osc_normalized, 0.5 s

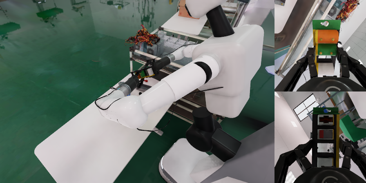R 386 101 391, 6 100 -1, -55 3 -83, 64. L 392 132 387, 33 -92 -23, 55 -1 83, 48. Camera -136 689 997, 50 -49 -71, -69 -72 0

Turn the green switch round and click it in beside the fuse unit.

[-0.013, 0.013, 0.008, 0.005, -0.001, 0.006, 0.01, -0.007, -0.005, 0.006, -0.002, 0.001, -0.007, -0.24]
